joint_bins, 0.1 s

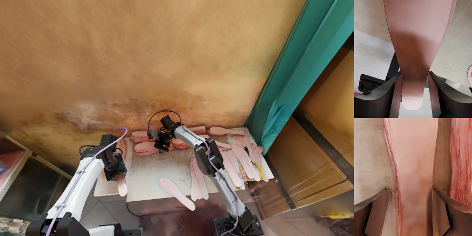R joints 30 144 124 -43 -36 -52, 452 79 24, 2 69 -72, 100 0 3, 66. L joints -2 80 66 -65 -6 -26, 244 269 127, 20 10 -97, 41 -91 -1, 38. Camera -52 -11 834, 68 -4 -74, -9 -100 -3

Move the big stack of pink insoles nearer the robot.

128 128 128 128 128 128 74 128 128 128 128 128 128 0
